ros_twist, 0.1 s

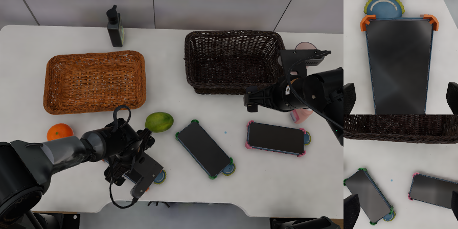R 296 -227 237, 31 13 -94, 12 -99 -9, 99. L 179 103 58, -2 2 -100, -82 57 2, 99. Camera 3 1 907, 35 0 -94, 2 -100 1

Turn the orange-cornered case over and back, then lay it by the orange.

right_twist: {linear: {x: 0.000, y: 0.000, z: 0.000}, angular: {x: 0.00, y: 0.00, z: 0.00}}
right_gripper: {position: 0.100}
left_twist: {linear: {x: -0.001, y: 0.006, z: -0.049}, angular: {x: 0.00, y: 0.00, z: 0.00}}
left_gripper: {position: 0.100}
